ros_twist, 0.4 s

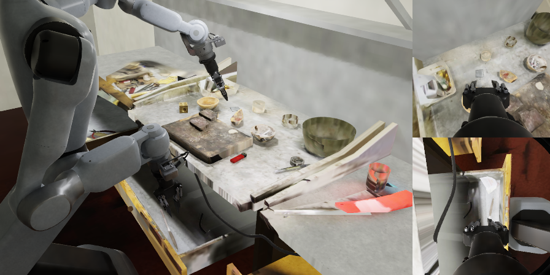R 270 -149 -144, 17 -2 -99, -99 -2 -17, 25. L 683 175 72, 37 -17 -91, -38 -92 2, 59. Camera -150 -1053 683, 45 75 -48, 86 -52 0

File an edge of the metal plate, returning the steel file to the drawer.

right_twist: {linear: {x: -0.020, y: 0.107, z: -0.054}, angular: {x: -0.12, y: 0.24, z: -0.43}}
right_gripper: {position: 0.024}
left_twist: {linear: {x: 0.091, y: -0.012, z: -0.056}, angular: {x: 0.07, y: 0.13, z: 0.01}}
left_gripper: {position: 0.058}
